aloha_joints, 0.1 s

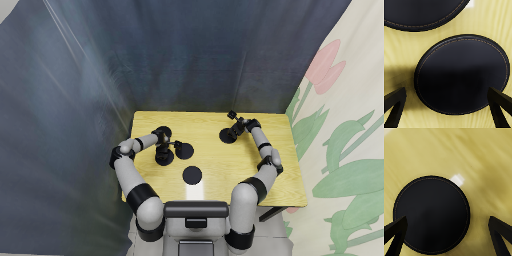R joints -45 32 -42 -58 20 29 -48, 582 -231 48, 27 42 -86, 76 -64 -7, 90. L joints -71 29 -97 -70 19 23 -51, 441 188 25, -10 1 -99, -99 7 11, 89. Camera -124 1 1249, 51 1 -86, 0 -100 -1
[-1.242, 0.510, -1.689, -1.230, 0.327, 0.404, -0.890, 0.99, -0.788, 0.557, -0.737, -1.011, 0.341, 0.513, -0.846, 1.00]

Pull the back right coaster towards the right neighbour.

[-1.242, 0.510, -1.689, -1.230, 0.327, 0.404, -0.890, 0.99, -0.760, 0.521, -0.715, -0.973, 0.330, 0.503, -0.833, 0.99]
